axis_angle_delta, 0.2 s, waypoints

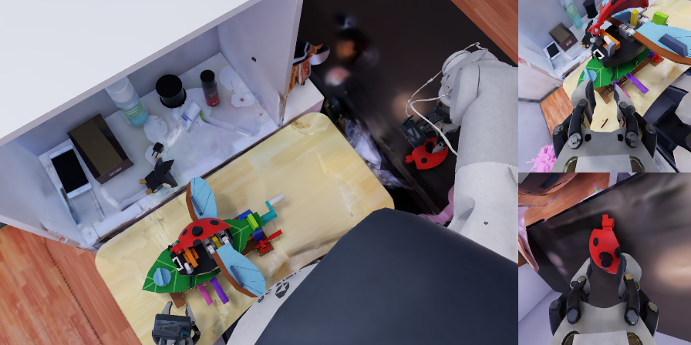R 212 -591 54, -26 21 -94, 92 -25 -31, 43. L 229 184 171, 76 -47 -45, -60 -77 -21, 32. Camera 131 39 1150, 25 -17 -95, -57 -82 0

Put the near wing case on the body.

right position: 0.1 0.0 -0.2; rotation: -0.68 -0.67 0.30 0.1; gripper: 3.9
left position: 0.0 0.0 0.0; rotation: 0.33 0.26 0.91 0.1; gripper: 3.3
